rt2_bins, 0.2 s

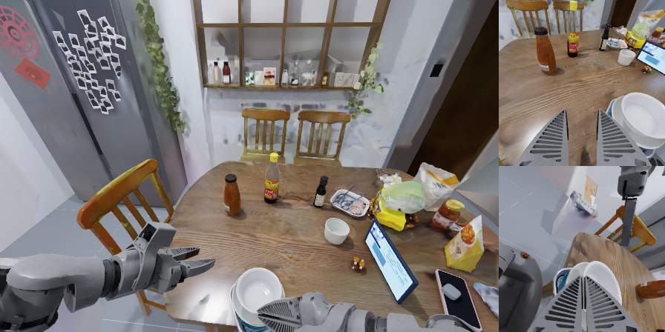R 259 -7 121, 38 69 -62, 80 9 59, 3. L 379 156 156, 57 -48 -66, -58 -81 9, 54. Base. Camera 50 27 671, 84 0 -54, 0 -100 0

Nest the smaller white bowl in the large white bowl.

0 128 128 119 128 128 128 255 128 128 128 128 128 128 137 128 128 128
